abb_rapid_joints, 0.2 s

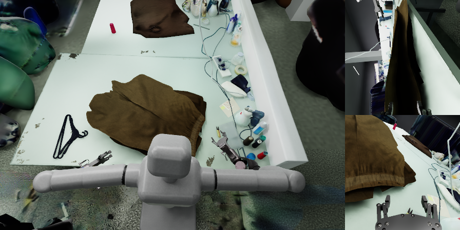R joints -2 95 -65 -112 21 -39 -37, 343 -309 150, 86 46 -21, 50 -71 49, 69. L joints -67 100 145 -83 55 -16 80, 186 411 111, 68 -70 -21, -13 16 -98, 56. Camera -149 -1 1288, 49 1 -87, 5 -100 2
T_ROB_R: MoveAbsJ [-2.2,95.1,-64.7,-111.9,21.0,-38.6,-36.7], vmax, fine, tool0;
T_ROB_R: g_MoveTo 69.3;
T_ROB_L: MoveAbsJ [-67.2,99.8,144.8,-83.0,55.2,-15.9,79.6], vmax, fine, tool0;
T_ROB_L: g_MoveTo 55.6;

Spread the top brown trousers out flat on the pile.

Stop;
